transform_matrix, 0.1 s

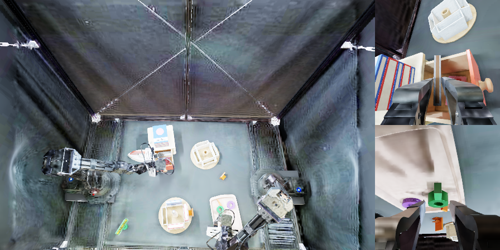R -182 -186 53, 63 -8 -77, 14 99 1, 30. L 139 127 119, 50 -59 -63, -84 -14 -53, 10. Camera -224 9 1256, 44 -1 -90, 1 -100 2
right matrix: -0.762 0.138 0.632 -0.182 0.111 0.990 -0.081 -0.186 -0.638 0.008 -0.770 0.053; gripper: 0.030
left matrix: -0.225 -0.837 0.498 0.139 -0.792 -0.141 -0.594 0.127 0.567 -0.529 -0.631 0.119; gripper: 0.010

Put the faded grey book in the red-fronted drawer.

right matrix: -0.762 0.137 0.633 -0.182 0.111 0.990 -0.081 -0.186 -0.638 0.008 -0.770 0.053
left matrix: -0.219 -0.837 0.502 0.140 -0.806 -0.135 -0.577 0.134 0.551 -0.530 -0.645 0.111; gripper: 0.000
